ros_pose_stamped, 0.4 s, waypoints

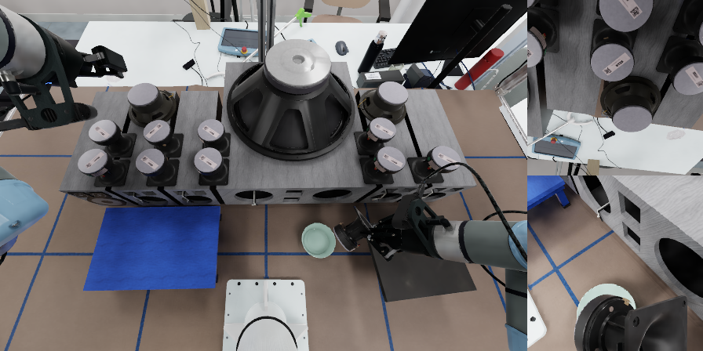R 243 -275 224, 20 42 -89, 79 -61 -11, 11. L 516 341 496, 59 16 -80, -27 96 0, 87. Camera 165 11 811, 39 -1 -92, -1 -100 1
right_pose: {position: {x: 0.2434, y: -0.2749, z: 0.2244}, orientation: {x: -0.877, y: -0.416, z: -0.185, w: 0.153}}
right_gripper: {position: 0.0108}
left_pose: {position: {x: 0.5161, y: 0.3410, z: 0.4959}, orientation: {x: -0.128, y: 0.939, z: 0.041, w: 0.317}}
left_gripper: {position: 0.0874}

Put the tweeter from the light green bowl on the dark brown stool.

right_pose: {position: {x: 0.2476, y: -0.3615, z: 0.2367}, orientation: {x: -0.938, y: -0.157, z: -0.063, w: 0.303}}
right_gripper: {position: 0.0005}
left_pose: {position: {x: 0.5161, y: 0.3409, z: 0.4959}, orientation: {x: -0.127, y: 0.939, z: 0.041, w: 0.317}}
left_gripper: {position: 0.0876}
